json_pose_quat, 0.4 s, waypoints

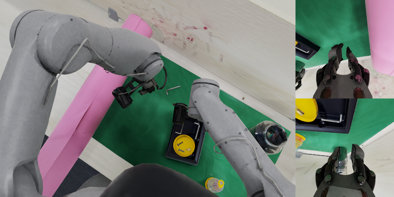R 466 -39 95, 18 -27 -95, 90 43 5, 33. L 430 229 86, 0 0 -100, 34 94 0, 9. Camera 175 44 1019, 23 15 -96, 56 -83 0
{"right": {"position": [0.466, -0.039, 0.095], "rotation": [0.148, 0.529, 0.833, -0.067], "gripper": 0.033}, "left": {"position": [0.430, 0.229, 0.086], "rotation": [0.000, 0.174, 0.985, 0.001], "gripper": 0.009}}

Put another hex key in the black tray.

{"right": {"position": [0.459, -0.064, 0.105], "rotation": [0.218, 0.294, 0.917, -0.157], "gripper": 0.047}, "left": {"rotation": [0.001, 0.174, 0.985, 0.002], "gripper": 0.007}}
